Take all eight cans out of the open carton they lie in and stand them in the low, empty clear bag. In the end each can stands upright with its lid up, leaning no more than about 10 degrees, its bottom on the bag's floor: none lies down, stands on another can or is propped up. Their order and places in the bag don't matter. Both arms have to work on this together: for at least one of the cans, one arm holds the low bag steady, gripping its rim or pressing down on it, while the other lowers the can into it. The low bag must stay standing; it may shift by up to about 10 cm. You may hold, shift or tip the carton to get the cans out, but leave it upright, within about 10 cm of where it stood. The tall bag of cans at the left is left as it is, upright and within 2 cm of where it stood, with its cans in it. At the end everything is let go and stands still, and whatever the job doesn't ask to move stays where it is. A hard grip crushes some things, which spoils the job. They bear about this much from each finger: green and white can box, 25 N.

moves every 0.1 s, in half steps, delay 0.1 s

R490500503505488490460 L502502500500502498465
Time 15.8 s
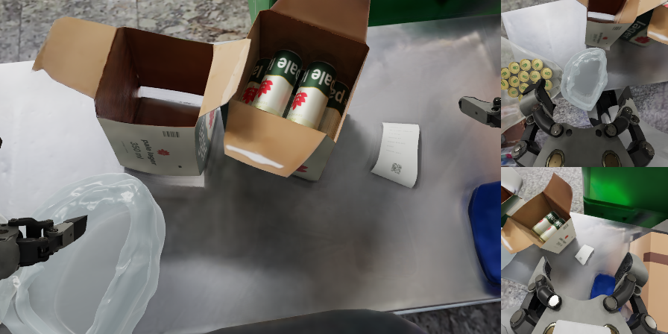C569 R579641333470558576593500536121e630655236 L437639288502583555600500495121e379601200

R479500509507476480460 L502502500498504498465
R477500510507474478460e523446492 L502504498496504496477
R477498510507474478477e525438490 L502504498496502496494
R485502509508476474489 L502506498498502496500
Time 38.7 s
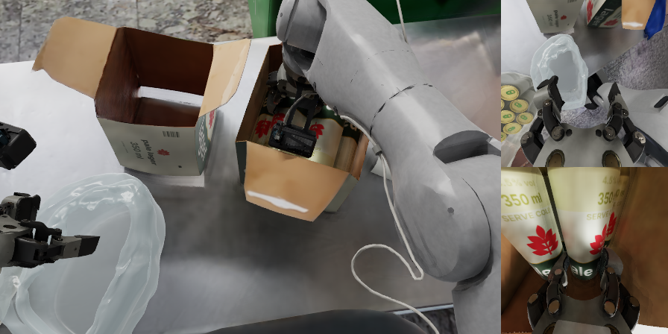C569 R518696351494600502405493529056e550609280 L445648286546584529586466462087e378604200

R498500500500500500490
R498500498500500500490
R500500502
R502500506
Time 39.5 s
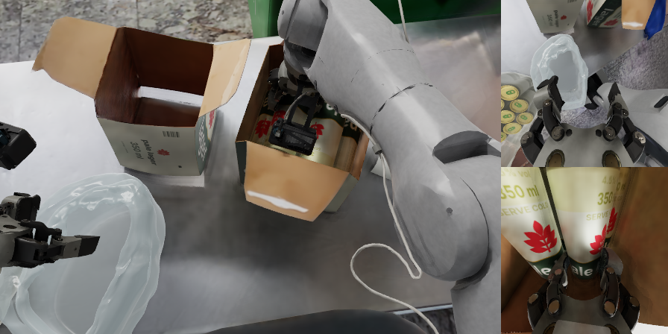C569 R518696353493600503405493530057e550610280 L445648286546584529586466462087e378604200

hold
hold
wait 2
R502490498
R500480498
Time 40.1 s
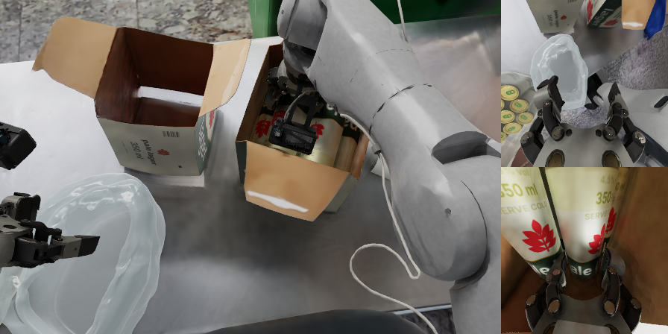C569 R518696353493600503405493529064e550610280 L445648286546584529586466462087e378604200

R498488496
R495502492
R495512492
R496516494
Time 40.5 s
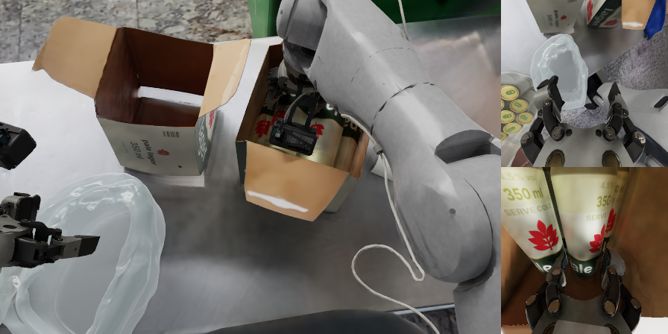C569 R518695352494600503405493529063e550608280 L445648286546584529586466462087e378604200

R498516496
R498518494
R500512496
R502508496
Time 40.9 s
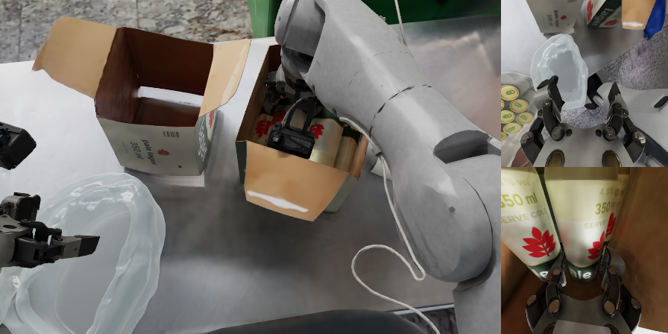C569 R518697352493600503405493529063e550608280 L445648286546584529586466462087e378604200

R502508496498502500469
R500508496498502500469
R496508496498500502474
R498508496498500502474
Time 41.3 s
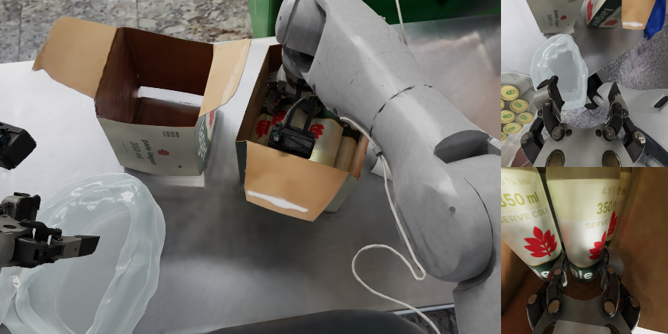C569 R518697352494600503405493530058e550609280 L445648286546584529586466462087e378604200

R498506496498500502474
R498500498
R498492498
R498484498
R498478500
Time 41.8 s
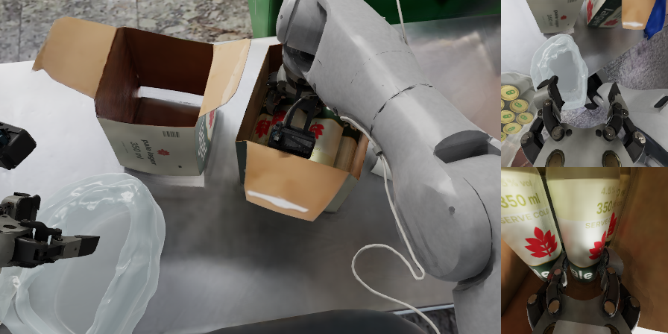C569 R518697351493600502405493530058e550609280 L445648286546584529586466462087e378604200

R500482504
R498490504
R498494502
R498494502
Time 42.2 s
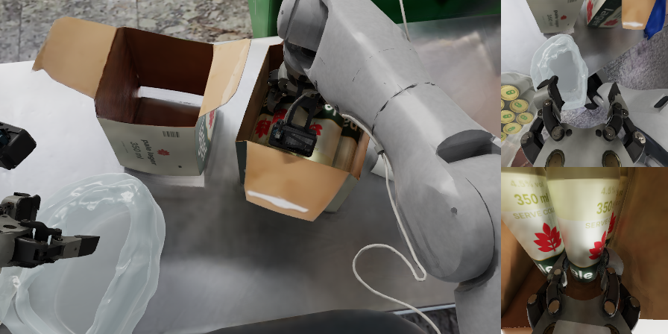C569 R518695351493600502405493530058e550608280 L445648286546584529586466462087e378604200

R498494502
R498496502
R498496502
R498498502
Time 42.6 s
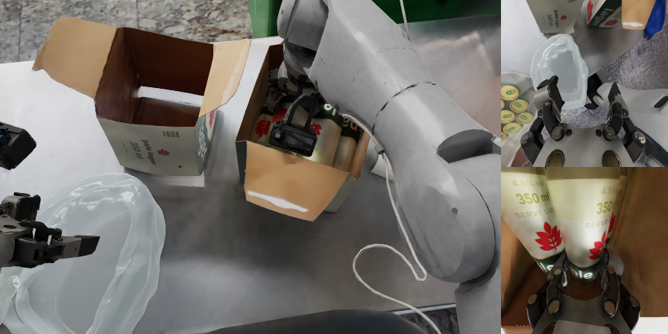C569 R518694351493600502405493530058e550608280 L445648286546584529586466462087e378604200

hold
hold
hold
R498494500
R498488500
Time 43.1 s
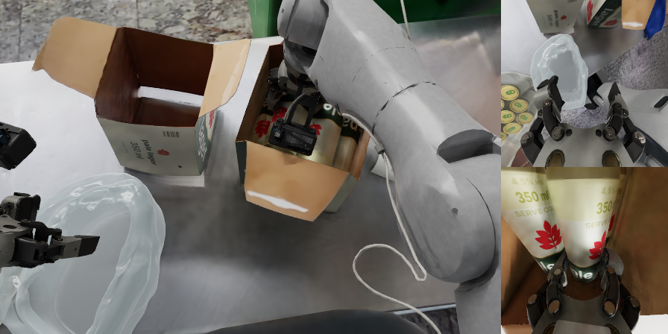C569 R518694351493600502405493530058e550607280 L445648286546584529586466462087e378604200

R500478500
R502470502
R504466500500500496490
R508464499
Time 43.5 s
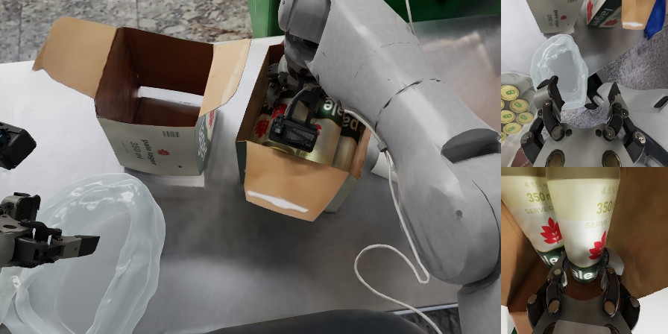C569 R518690351493600502405493530058e550606279 L445648286546584529586466462087e378604200

R508462501500498496490
R510464499500498494490
R506464500
R506462498500500496490
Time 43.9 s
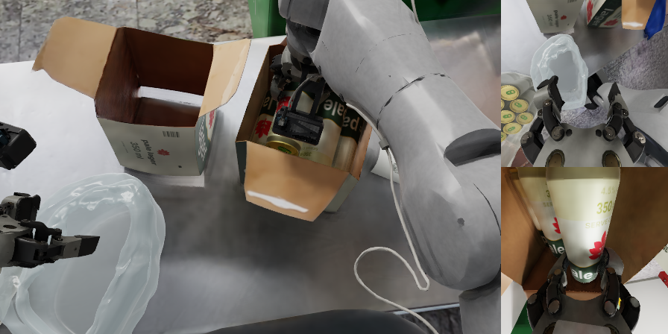C569 R520683351496600501404496529058e549602278 L445648286546584529586466462087e378604200

R508464499
R506464500
R506462500502500496490
R506462500
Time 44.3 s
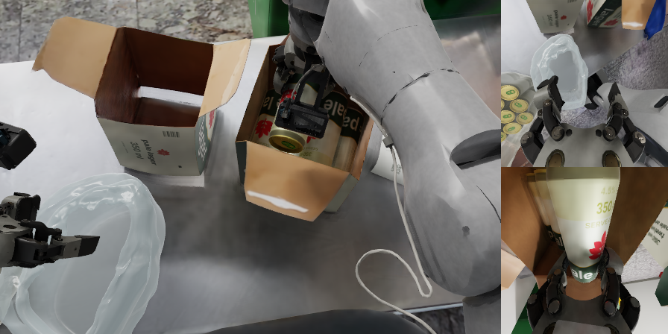C569 R521675350498600501404498529058e549599276 L445648286546584529586466462087e378604200

R504462500
R506462500502500498490
R506460502504500496490
R506460502
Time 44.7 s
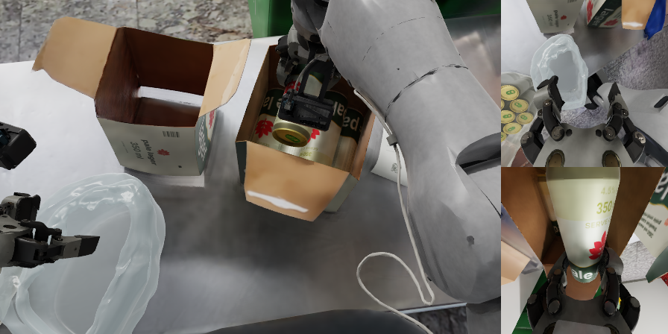C569 R522668350499600502404499529058e549597275 L445648286546584529586466462087e378604200

R504462500
R506462500502502498490
R504476500
R502490502
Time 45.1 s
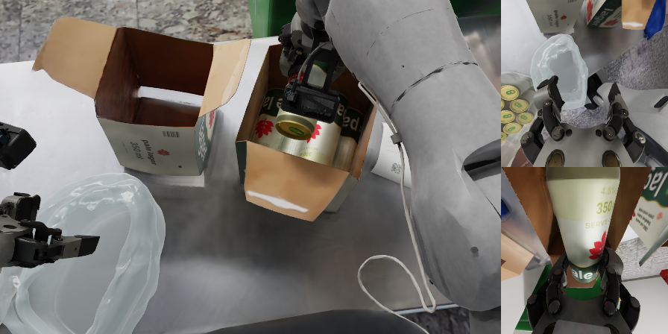C569 R523661349500600503405499530058e548594273 L445648286546584529586466462087e378604200

hold
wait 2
R492494493 L504500500
R485488489498502502490 L506500500
R479484485 L506500498
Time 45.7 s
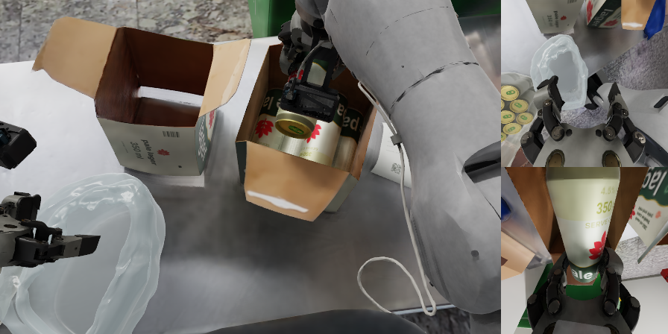C569 R522660349501600503405500530058e548593273 L446648286546584529586466462087e378604200

R477484484498502504490 L506500498
R479486487498502504490 L506500500
R481486487498504504490 L506500500
R479484485500504504490 L506500498
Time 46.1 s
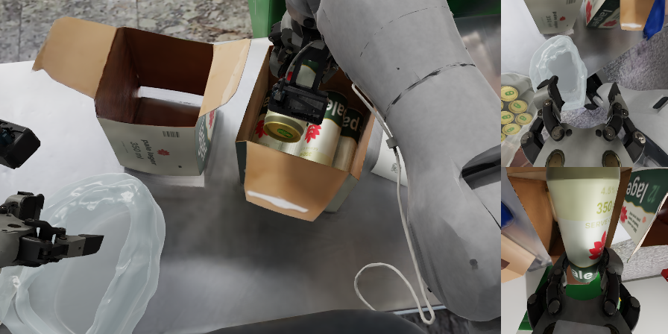C569 R518657346499600501405498532058e547592271 L447648286546584529586466462087e378603200

R477484482500502504490 L508502499
R479484483498502504490 L508502501
R483486487 L506502498
R481486487498502504490 L506500498
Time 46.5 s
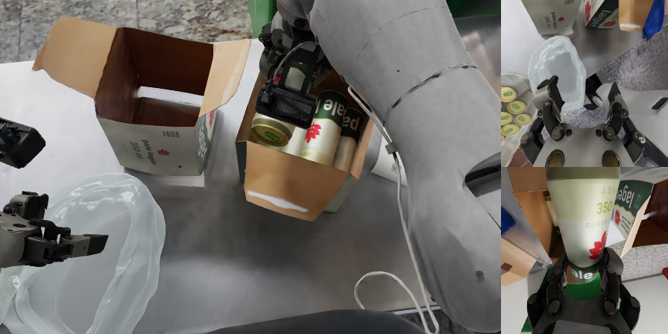C569 R515654343496600500406496535058e546589269 L448648286546584529586466462087e379602200

R479484485498502506490 L506500498
R477484484498502506490 L506500500
R477484482498504504490 L508502501
R481488485 L506502500
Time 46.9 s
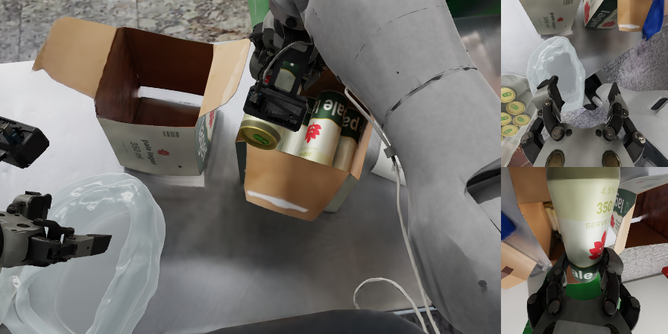C569 R511651340493600499407494537058e546588268 L449648286546584529586466462087e379601201

R481486485498502504490 L506502498
R479486485496502506490 L506500498
R477484482498502506490 L508500499
R477484484498504504490 L508500501
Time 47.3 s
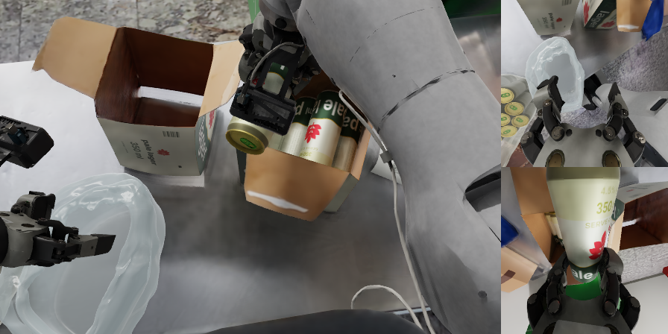C569 R507649337491599497408492539058e545587267 L450648286546584529586466462087e379600201

R483486487 L506502498
R483490487498502504490 L506502498
R481490485498504506490 L506500498
R477490482495506508490 L506500500
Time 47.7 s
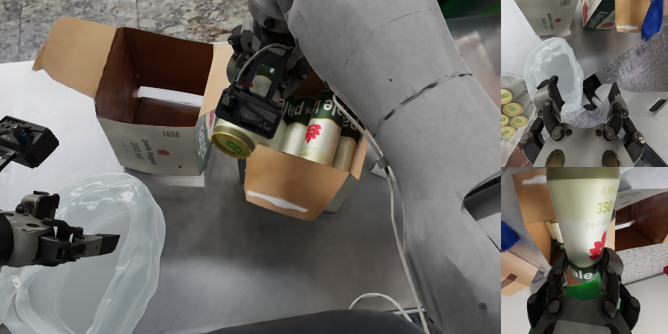C569 R503646334488599495409491541058e544586265 L451648286546584529586466462087e380599202

R477488482495506508490 L508500501
R477492480495506508490 L508502499
R475494480495506510490 L508502499
R477494480493506510490 L510502499
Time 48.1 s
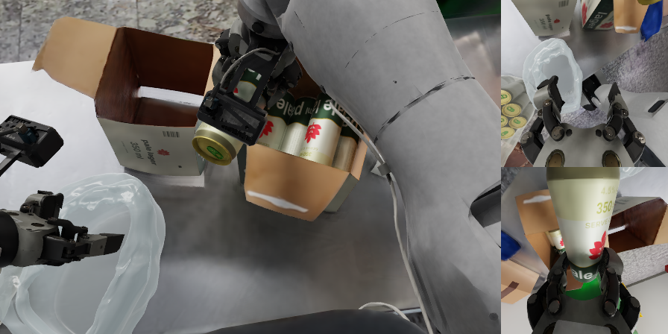C569 R498644330482598493412487546058e544584264 L453648286546584529586466462087e380598202

R483494485493506508490 L508500501
R481498485493508510490 L508500501
R477502482493510512490 L508500501
R481504483493510512490 L508502499
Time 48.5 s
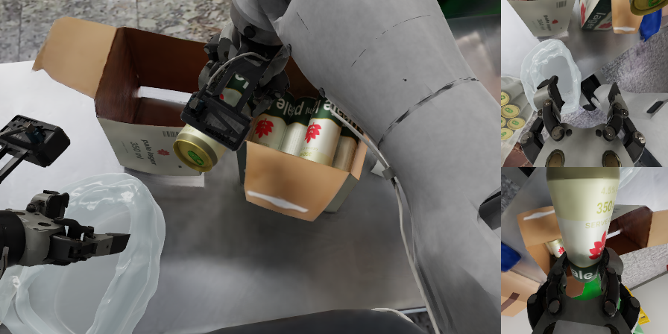C569 R494644327475596490416484551058e545582263 L454648287546584529586466462087e381597203

R487504487495508508490 L506502498
R487506485493508508490
R481508483491510511490
R481512483491512511490
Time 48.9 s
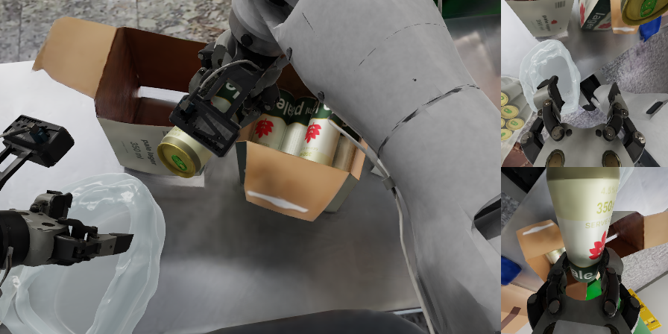C569 R490645324467593487421480557058e544580261 L455648287546584529586466462087e381596203

R487510487493510510490
R487508487491510509490
R481510485491512513490
R481512483491512513490
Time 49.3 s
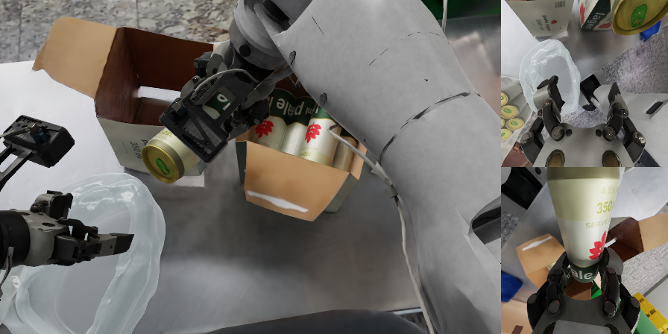C569 R486647321458589485427477565058e544579259 L455648287546584529586466462087e381596203

R487510483491508509490
R485510487493510510490
R481510487491512513490
R481512481489512513490
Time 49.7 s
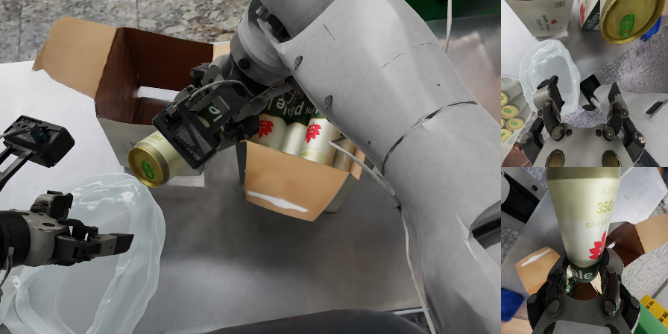C569 R481649317448584483436475572058e544578257 L455648287546584529586466462087e381596203

R485510485493510510490
R485510485493510510490
R481510485491510513490e518494503
R481514483489512513490e524496506
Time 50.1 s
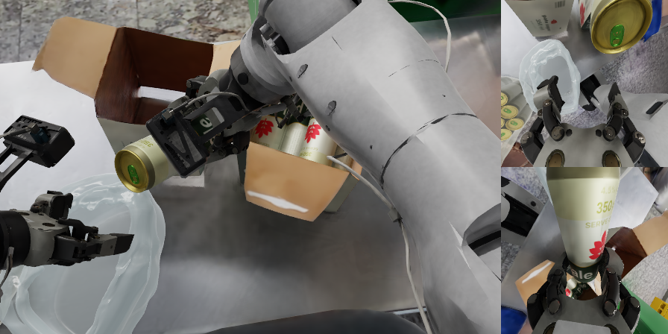C569 R478651315441579483443474578058e544577256 L455648287546584529586466462087e381596203

R481506485491510513490
R483508485491510513490
R479508483491512515490
R481512481491512513490e524498508
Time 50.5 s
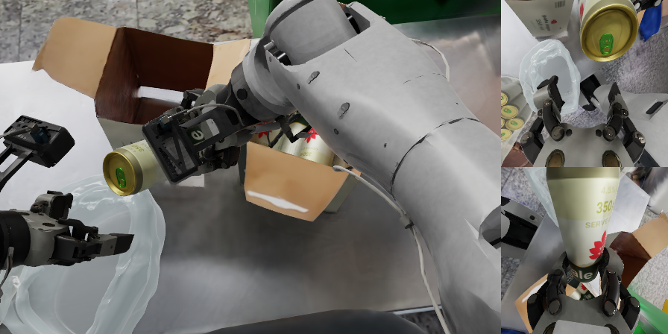C569 R474654311431571484453474584058e547576257 L455648287546584529586466462087e381596203

R485510485491508509490e529498512
R481502485489510515490
R479508485491512515490
R479512481489512513490
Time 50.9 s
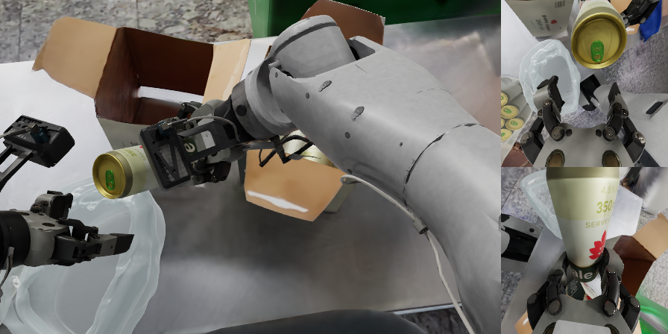C569 R470656309424564485462475589058e550576258 L455648287546584529586466462087e381596203

R483508485491510511490e525502512
R485510483493508510490e529504514
R481506479491508513490
R482510477491508511490
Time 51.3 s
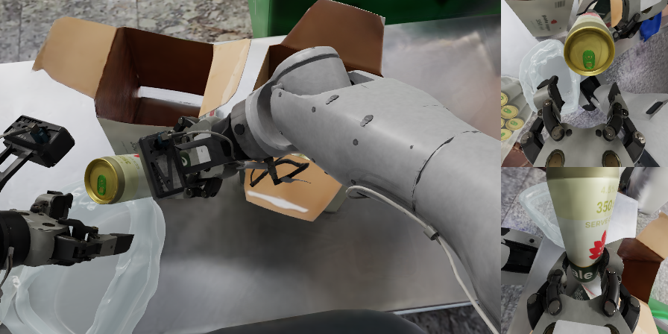C569 R467658306420558488469477592058e552576259 L455648287546584529586466462087e381596203

R485510479491508509490
R487510479494504506490
R490510477496502504490e514502507
R489508479e516502507
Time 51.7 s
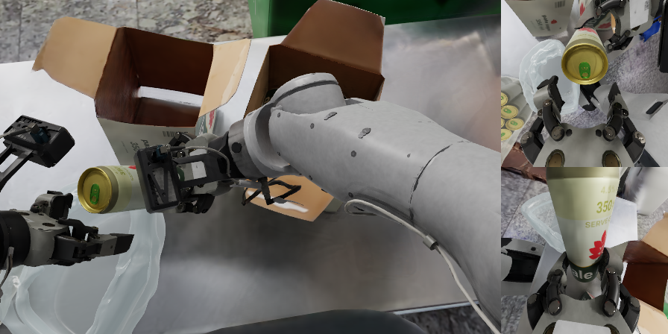C569 R465660302417554489474479594058e553576259 L455648287546584529586466462087e381596204

R491504479498502506490
R491504483498504506490
R493504483
R495500490
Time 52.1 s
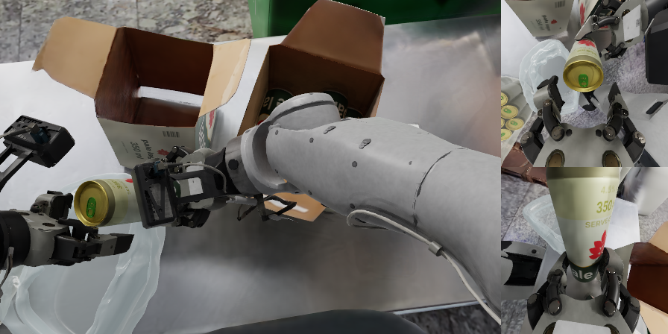C569 R463662298415552490476479595058e554576260 L455648287546584529586466462087e381596204

R495500490
R495502488
R495504488
R495502490
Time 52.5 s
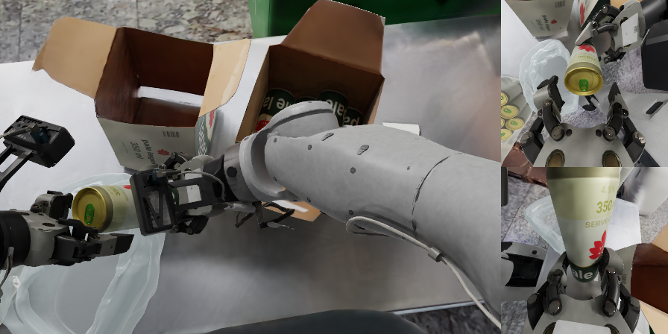C569 R463663297415552490476479595058e554576259 L455648287546584529586466462087e381596204

R495500490
R495502490e510502505
R495502490e510502505
R497500490
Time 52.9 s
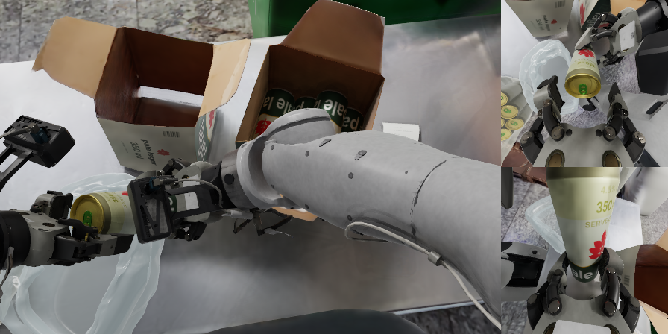C569 R462664295415552490476479595058e554576259 L455648287546584529586466462087e381596204

R497502490
R497502490
R497500490
R495500490
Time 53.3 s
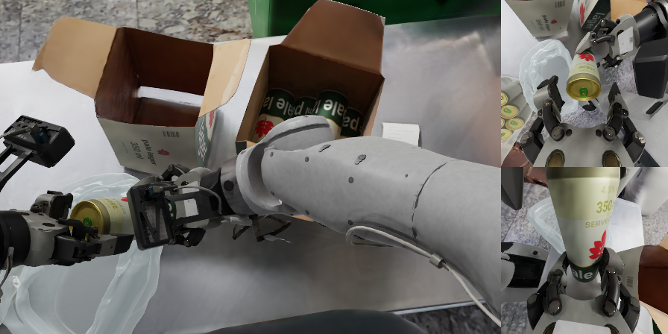C569 R462664293415552490476479595058e555576260 L455648287546584529586466462087e381596204

R495502490
R497502492
R498500496
R496498498
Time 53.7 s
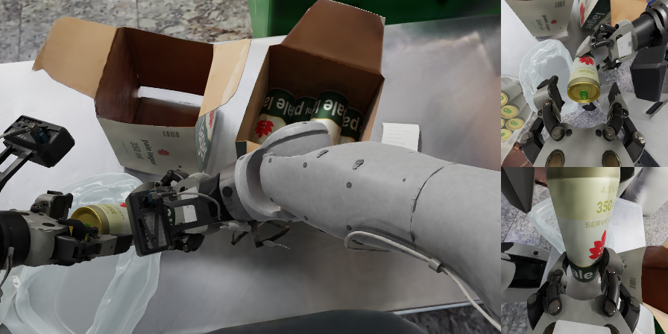C569 R462665292415552489476479595058e554576259 L455648287546584529586466462087e381596204

R496498498
R498498498
hold
hold
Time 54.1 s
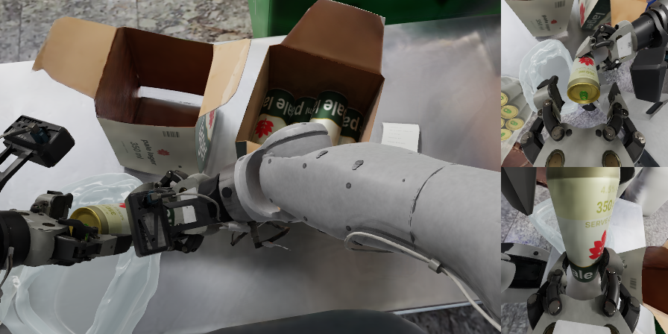C569 R461665292415552489476480595058e554576259 L455648287546584529586466462087e381596203

hold
L498504502502500500460
L496508502502500500460
L498508500500500500460
L500504500500500498472
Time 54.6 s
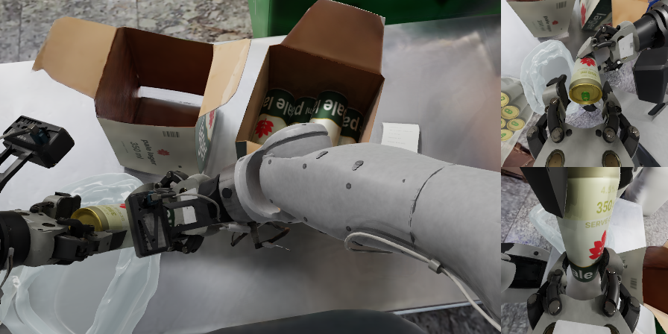C569 R461665291415552489476480595058e554576259 L455648287545584530586467462061e381597203

L500502500500500498472
L500502498500500500472
R498496500500500500520
R498496500500500500520
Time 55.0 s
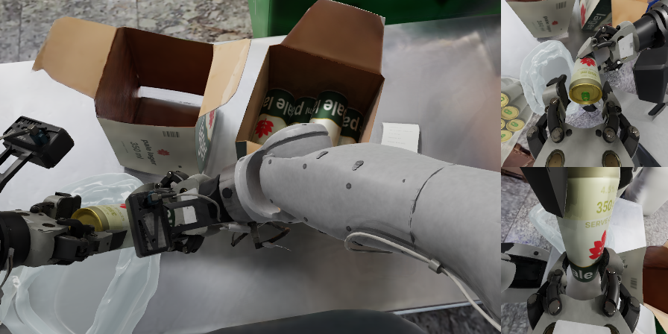C569 R461665291415552489476480595060e554576259 L455649287546584530586467462061e381597203

R500500502500500500516
R504508500 L498496504
R504508500 L498496502
R504506498 L500498502
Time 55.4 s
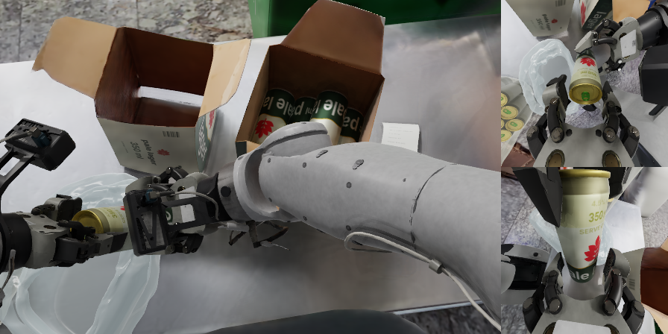C569 R461664292414551490476479595077e554576259 L455649286546584529586466462061e381597203

R502504498
R508494501
R514486501
R516480503 L491500507494486502490
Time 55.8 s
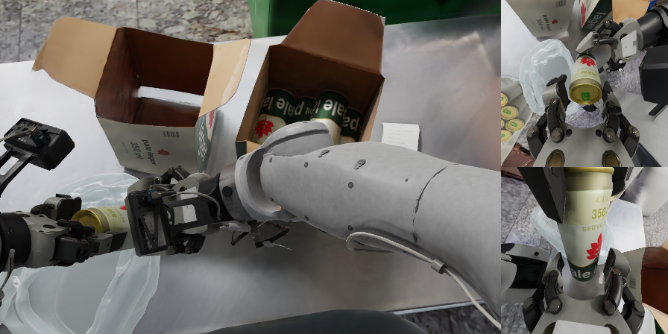C569 R462664292415551489476480595077e555575259 L455649287546584530586466462061e381597203

R516478503 L485500515486472505490
R516478503 L483500519485466507490
R518478503 L483502519485466507490
R516480503e526494496 L483502517484468505490
